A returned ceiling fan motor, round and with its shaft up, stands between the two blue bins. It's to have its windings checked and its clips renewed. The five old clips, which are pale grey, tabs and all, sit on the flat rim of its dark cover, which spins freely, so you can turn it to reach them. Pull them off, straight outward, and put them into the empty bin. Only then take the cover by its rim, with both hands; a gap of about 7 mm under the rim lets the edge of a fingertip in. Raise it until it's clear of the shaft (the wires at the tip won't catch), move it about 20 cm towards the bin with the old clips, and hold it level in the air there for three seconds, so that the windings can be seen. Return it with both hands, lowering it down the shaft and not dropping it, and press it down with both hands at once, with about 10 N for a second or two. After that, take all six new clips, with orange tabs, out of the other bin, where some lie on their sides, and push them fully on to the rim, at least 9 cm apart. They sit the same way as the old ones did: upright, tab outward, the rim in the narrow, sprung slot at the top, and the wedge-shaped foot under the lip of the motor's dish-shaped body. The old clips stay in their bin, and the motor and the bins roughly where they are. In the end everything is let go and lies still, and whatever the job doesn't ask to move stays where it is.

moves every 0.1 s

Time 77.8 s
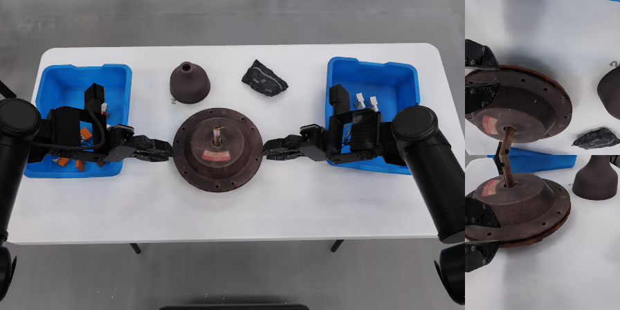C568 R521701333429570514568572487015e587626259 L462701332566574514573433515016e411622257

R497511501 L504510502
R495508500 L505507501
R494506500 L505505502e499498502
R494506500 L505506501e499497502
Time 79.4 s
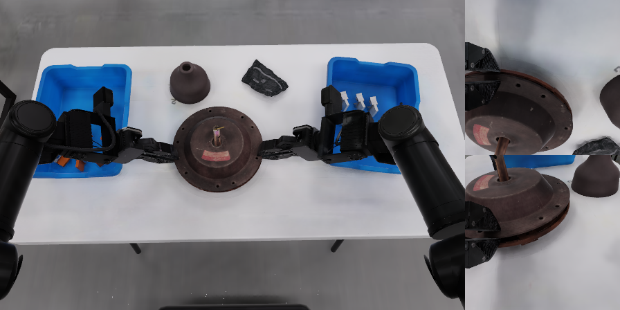C568 R518704334430570514569571487009e584625261 L464706332563576513574435516010e413622259

R490499496 L513494501
R488498496 L515493501501501497500
R487497496 L517491501501501497500
R487497496 L517492501501501496500
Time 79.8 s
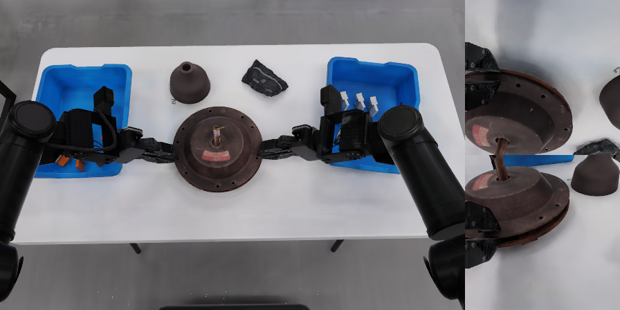C568 R518704335431571514570570487009e584626261 L464706332562577514575436517010e413622258

R487497496 L517492501501501496500
R487497496 L517492501501501496500
R487497496499499503500 L517492501501501496500e499499501
R487497496499499503500 L517492501501501496500e499499501
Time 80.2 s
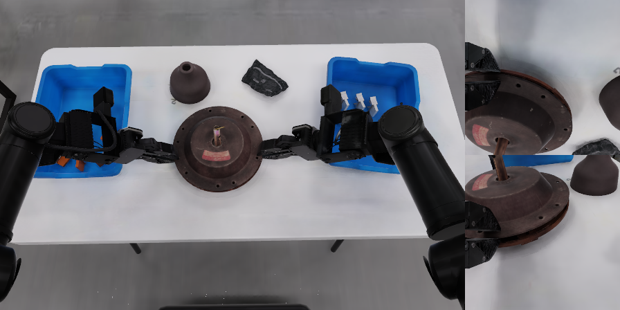C568 R518704335431571514570570486009e584626261 L464706332562577514575436517010e412622258

R487497496 L516492501501502496500
R486497495 L516492501501502496500
R486497495 L516492501501501496500
R487497495 L516492501501501496500
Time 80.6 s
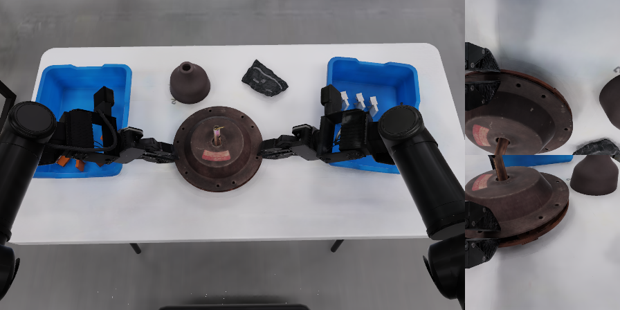C568 R518704335431571514570570486009e584626261 L464706332562577514575436517010e412622258

R487496495 L516490501501501496500
R486494495 L516489501501501496500
R486490495 L516484501501501496500
R487485496500498503500 L516479501501501495500
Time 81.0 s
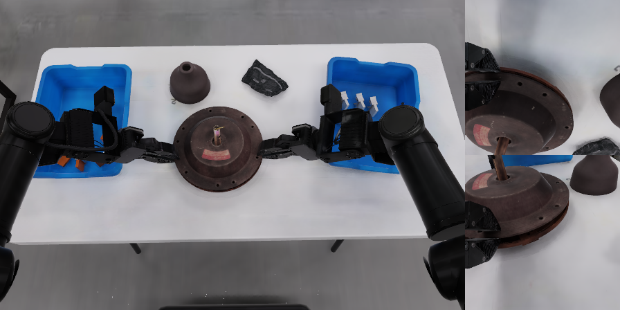C568 R518703335432572514570570486009e584626260 L464704332562578514576437517010e411622258

R487478496500498503500 L515474502501502495500
R486474496500499504500 L515470503502502495500
R486471497501499504500 L514466504502501496500
R486470496500498504500 L514464502502501496500
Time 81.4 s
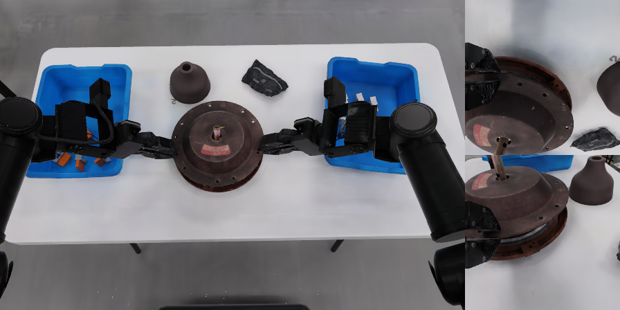C568 R518695335432572515570569485009e586627258 L464697332561578514576437517010e409622256

R486469496500498504500 L515464502502501495500
R487469496500498504500 L515464502502501495500e491494499
R486468495501497504500 L515464501502502495500e490492500
R485468495501497503500 L515464501502503496500
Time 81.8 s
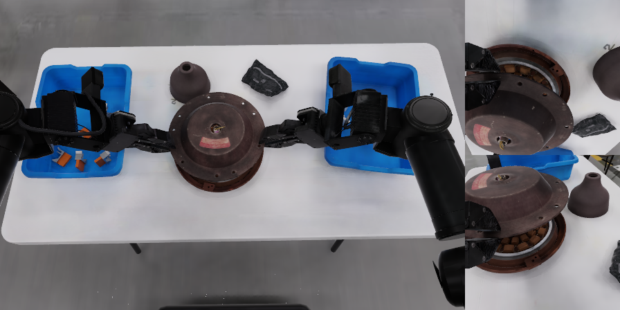C568 R518685335432572515571569485009e587627257 L464687332562577514575436518010e405620255

R484465495500498504500 L517461502501502496500
R483464495500498504500 L518458502502502496500
R486465496501497504500 L523459503502502495500
R489468496501497504500 L528461502502502495500
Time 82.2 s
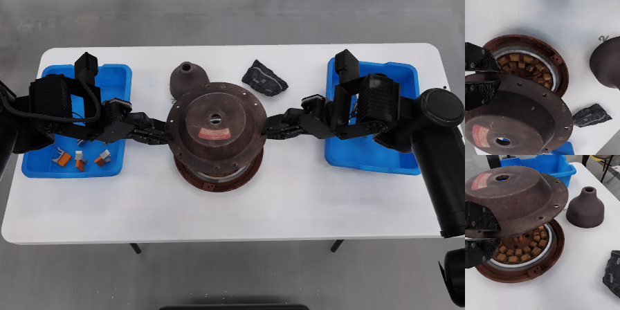C568 R519674335433573515571569484009e589626257 L465676333561578514576438519010e404619255

R499474496501497505500 L538467503502502495500
R506479497501497505500 L546472503503503494500
R514486498501497504500 L554479503502504493500
R517489499501497505500 L557482503502503494500
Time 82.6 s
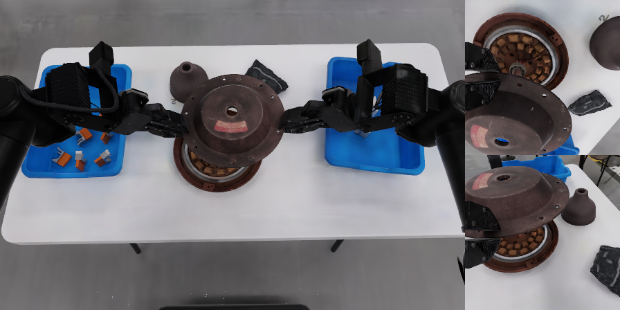C568 R529669337433573515571569485009e594622258 L476672335560578515576438519011e407620256

R508491498500497505500e511487505 L547484501502503494500
R507492498500497505500e511486506 L547484500502504494500
R512493498500496504500 L552486501501503494500
R508494497500497504500 L547485500501503494500
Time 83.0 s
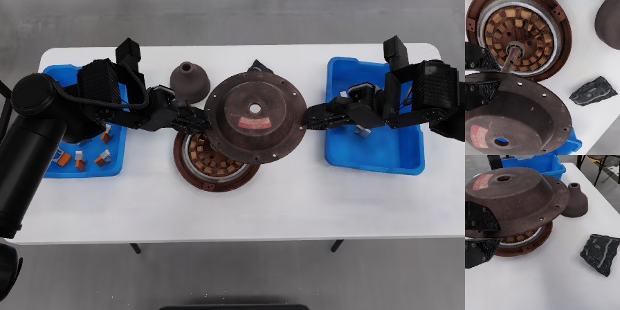C568 R539669338433572515571569484009e599617259 L486672337561578515576438518011e413622259

R507493498500497504500 L546484500501503494500
R513493499500496505500 L552484502502503494500
R508492499501497505500e509482507 L547484500502503494500
R505491500501498505500e510482505 L544483500501503494500
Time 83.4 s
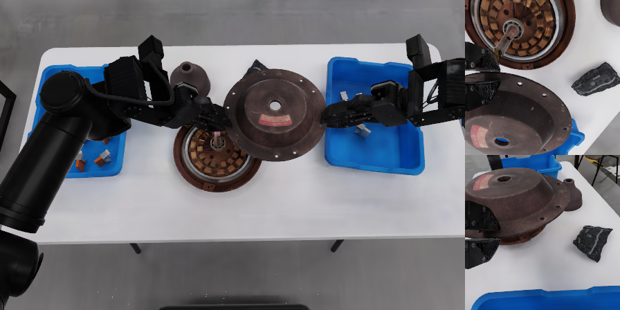C568 R551669339432572516570570484010e603610262 L498671338561578515576437518011e419623262

R507494498500496503500 L545485500501503495500
R508493498500496503500 L546485499501503494495
R495492498500497505490 L533484499501503494490
R492492498500497505490 L530484499501502494490
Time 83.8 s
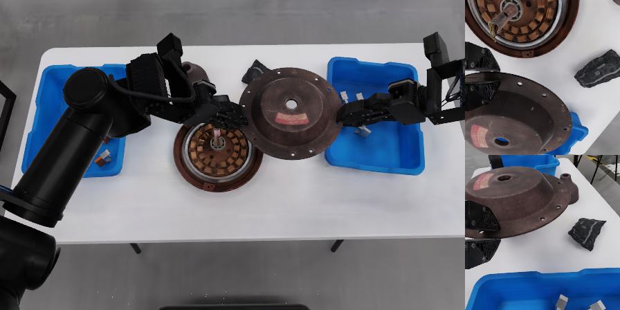C568 R559669340433573516571569484010e605604264 L506671339561578514576437518011e425623264

R494493498500497505491e503486505 L532485499501502495490
R494492498500497504491e504485505 L532485498501502495490
R492493496500496504491 L529485498501503495490e506496506
R489494497500496505491 L527486498501503495490e504495506
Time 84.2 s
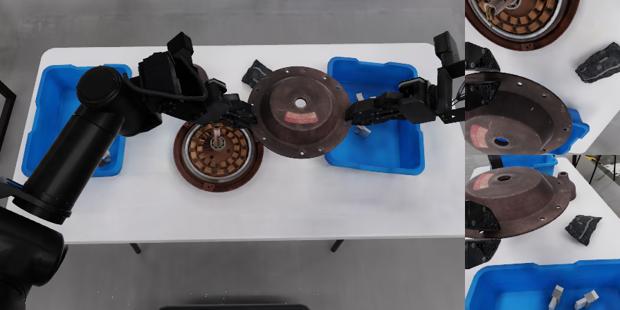C568 R564669341433572516571569485010e607600265 L511671340561578514576437518011e427623265

R486493497500496505491 L524485497501503494490
R485493497500496504491 L523485497501502494490
R486493497500497504491e500492504 L524486498501502495490
R487493497499497505491e500490504 L525486498501502495490
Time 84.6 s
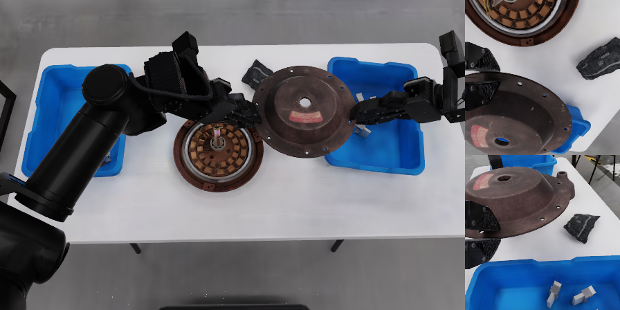C568 R567669341433572516571569485010e607597266 L514671340561578514576437518011e428622266

R486493496499496504491 L523485498501502495490
R482493497500496504491 L520485498501502495490e501496504
R480494497500497504491 L518485498501502495490e500496504
R479493496500497505491 L517485497501502495490
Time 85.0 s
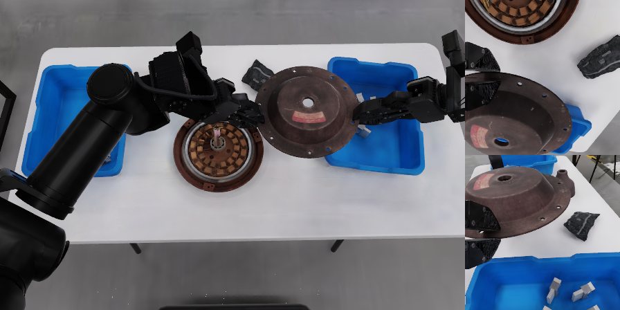C568 R568669341433573516571568484010e608596266 L515672340561578514576437518011e428621267

R479493497500497505491 L517484497501502495490
R479492497500497505491 L517483498502502494490
R479492498500497505491 L517483498502502494490
R479492497500496505491 L517484497501502495490
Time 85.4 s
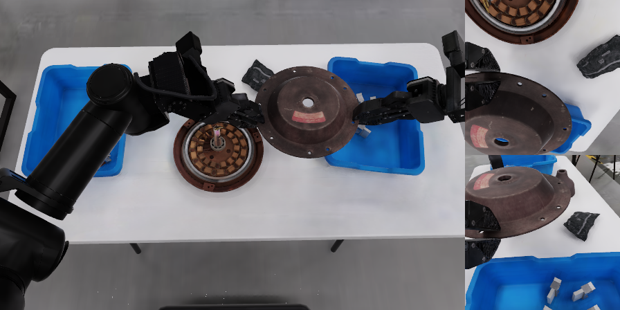C568 R568669341433573516571568484010e608596266 L515672340561578514576437518011e428621267

R479493497500496505491 L517484497501502495490
R479493497500497505491 L517484497501502495490
R479493497500497505491 L517485497501502495490
R479493497500497505491 L517484497501502495490
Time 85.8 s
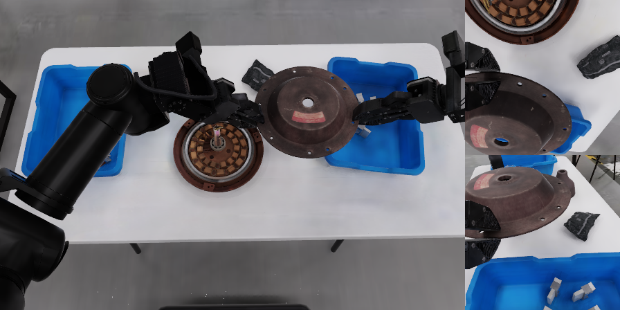C568 R568669341433573516571569484010e608596266 L515672340561578514576437518011e428621267

R479492497500496505491 L518484497501502495490
R479492497500496505491 L518484497501502494490
R479493497500497505491 L517484497501502495490
R479493497500497505491 L517485497501502495490
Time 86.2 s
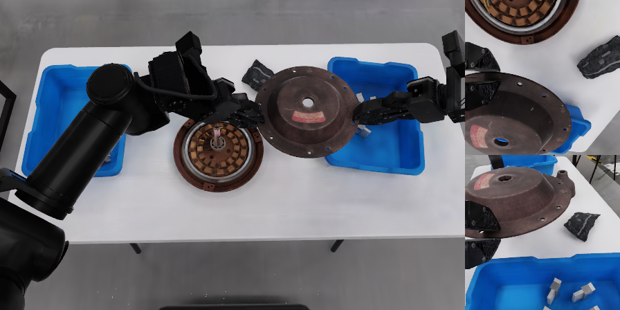C568 R568669341433573516571569485010e608596266 L515672340561578514576438518011e428621267

R479493497500497505491 L518484497502502495490
R480492498500497505491 L518484497502502494490
R480492497500497505491 L518484497501503494490
R479492497500496505491 L517484497501503494490
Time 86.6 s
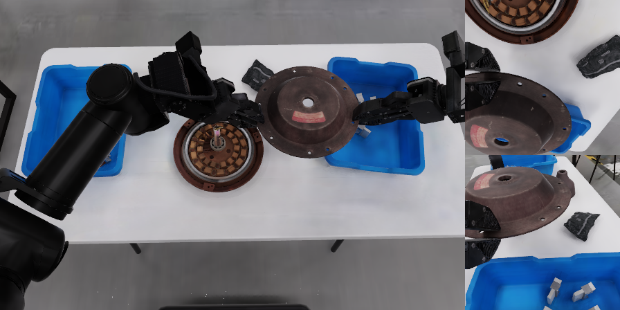C568 R568669341433573516571569485010e608596266 L515671340561578514576437518011e428621267

R479492497500496505491 L517485497501502495490
R479493497500497504491 L518485496501502495490
R479494497500497505491 L517485496501502495490
R479493497500497505491 L518485496501502495490
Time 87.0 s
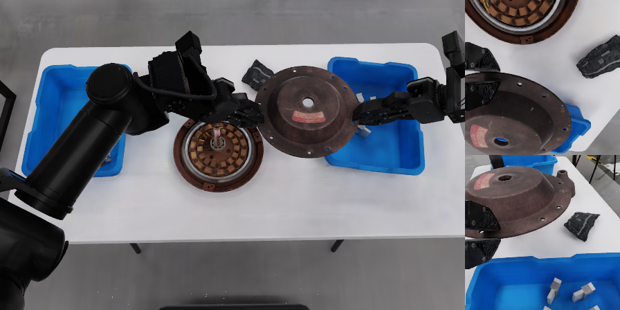C568 R568669341433573516571569485010e608596266 L515671341561578515576437518011e428621267

R479492497500497505491 L518485497501502495490
R479492497500497505491 L518485496501502495490
R479492498500496505491 L518485496501503495490
R479492498500496505491 L518485496501503494490
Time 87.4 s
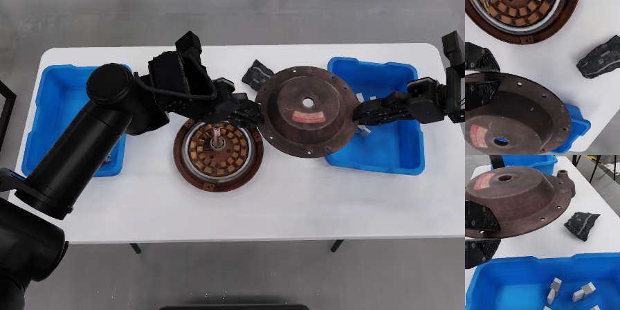C568 R568669341433573516571569485010e608596266 L515671341561578515576437518011e428621267

R479492498500497505491 L518485496501502494490
R479493497500497505491 L518485496501502495490
R479492497500497505491 L518485496501502495490
R479492498500497505491 L518484497501502495490
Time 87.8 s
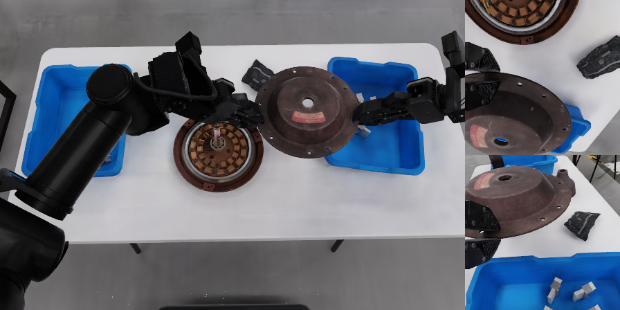C568 R568669341433573515571568484010e607596266 L515672340561578514576437518011e428621267

R479492498500497505491 L518484497501503495490
R479492498500497505491 L518484497501503495490
R479492498500497505491 L518484497501502495490
R480492498500497505491 L518485496501502494490
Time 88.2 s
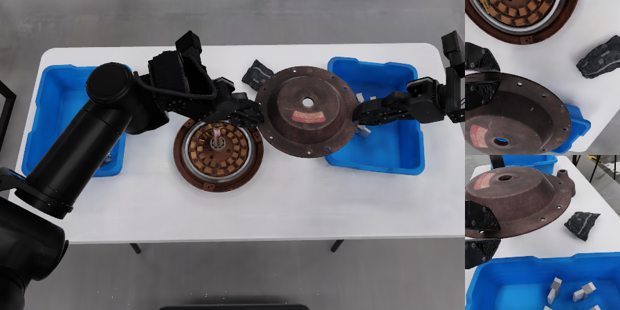C568 R568669341433573515571568484010e608596266 L515671341561578514576437518011e428621267

R480492498500497505491 L518485496501502494490
R479492498500497505491 L518485496501502495490
R479492498501497505491 L517485496501502495490
R479492498501497505491 L517485496501502495490
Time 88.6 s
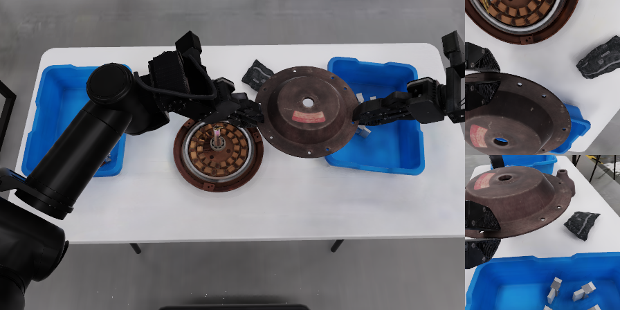C568 R568669341433573516571568484010e608596266 L515671341561578514576437518011e428621267

R479492498500496505491 L518484496501503495490
R479492498500496505491 L518484496501503495490
R479492498500497505491 L517485497501502495490
R479493497500497505491 L517486496501502495490
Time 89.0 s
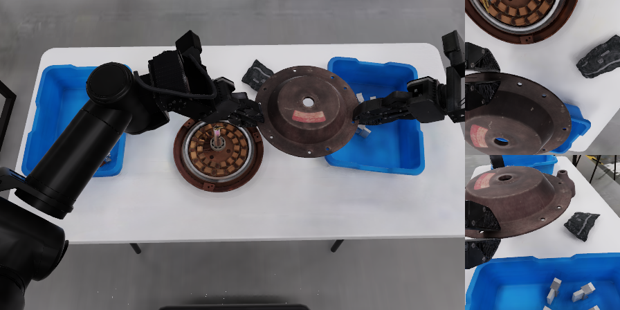C568 R568669341433573515571569485010e607596266 L515671341561578514576437518011e428621267

R479493497500497505491 L518486496501502494490
R479492498500497505491 L518485496501502494490
R479492498500497505491 L518484497501502495490
R479491498500497505491 L517484497501502495490
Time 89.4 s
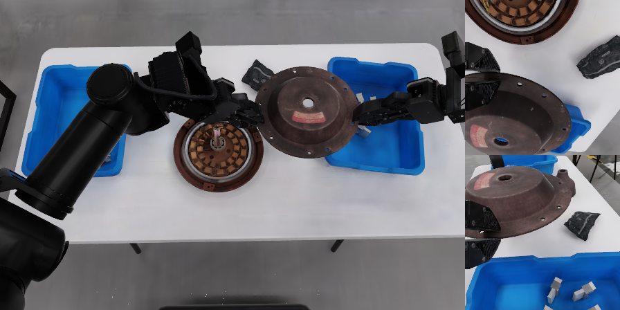C568 R568669341433573515571568484010e608596266 L515672340561578514576437518011e428621267

R479491498500497505491 L517484497501502495490
R476492498500497505491 L515484496502503495490
R474492497500497505491 L512484496502503495490
R466492496501496505491 L504485495501502494490
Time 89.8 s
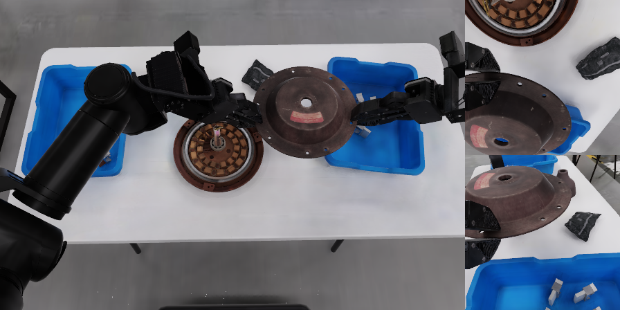C568 R566669341433573515571568484010e608597265 L513671340561578515576438518011e426621267

R460492495501496505491 L499485494501502494490
R452493493500497505491 L490485492501502494490
R447493492500497506491e502509493 L485485491501503494490
R444493491500496506491e502507494 L483485491501503495490
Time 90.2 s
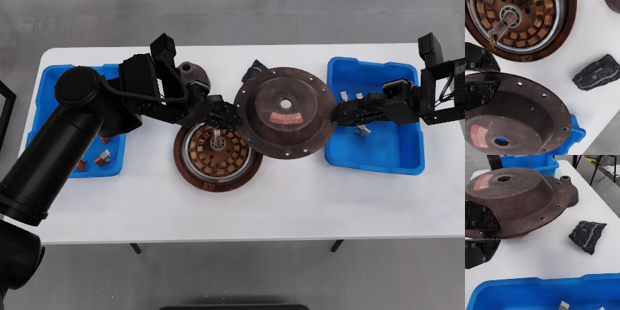C568 R554669340433572516570569484010e609600262 L501671339561578515576437518010e419621264

R445494489500496504491 L483485490501503495490
R455494490500496504491 L494486491501503495490
R456494489500496504491 L494486491501503494490
R449493489500496504491 L488486491501503494490
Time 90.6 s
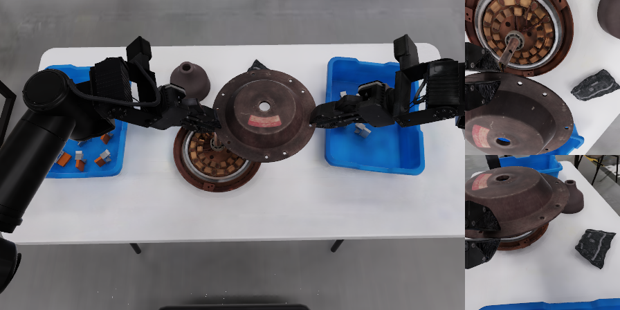C568 R542669339433573516571569484010e609603261 L490671337561578514576437518010e412620260

R454493489500496505491 L493486494501502494490
R454494488500496505491 L493487494501502495491
R448493487500496505491 L486486493501502495491
R453492488500496505491 L492486494501502495491
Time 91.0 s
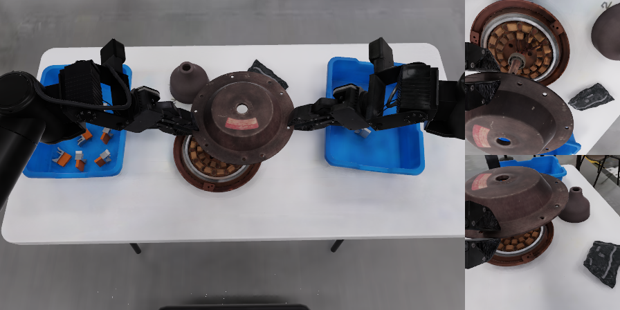C568 R531669338433572517571569484009e608606260 L478671335561578515576438518010e406618257

R455494487499496504491 L493488494501502494491
R449495487499496504491 L487489493501503494491
R456494487500495505491 L494489495501502495491
R466498488500496505491 L502494497501502495491
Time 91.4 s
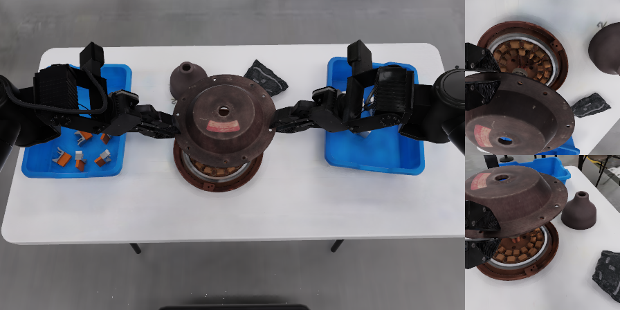C568 R522670337433572516571569484010e606608261 L470671334561578514576438518010e401616255

R466503488500496505491 L501498497501502494491
R468500488499496505491 L503495497501502495491
R476502489499496504491 L509498498501501495491
R480506491500496504491 L512502499501502495491
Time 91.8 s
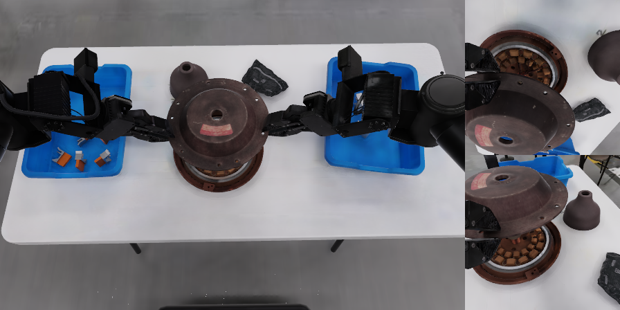C568 R519673336433572516571569485010e604610261 L466674333562577515576437517010e400616254

R481508490500496504491 L511504499501502495491
R483506490499497504491 L513501500501501495491
R484504491499497504491e491509500 L513499500501501496504
R484503491499497504491 L513498501501501496500
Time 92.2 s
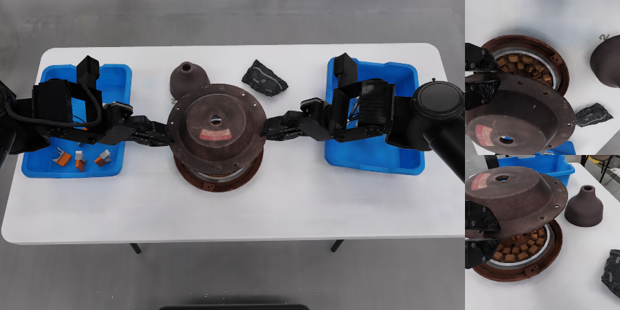C568 R518678336432572516570570485010e602612261 L465680333562577514575436517009e401617254

R485502492499497504491 L513498501501501496490
R485500492499496503491 L513496501500501496491
R485500492500497503491 L512496500500501496504
R485500492500497503491 L511496501501501496500
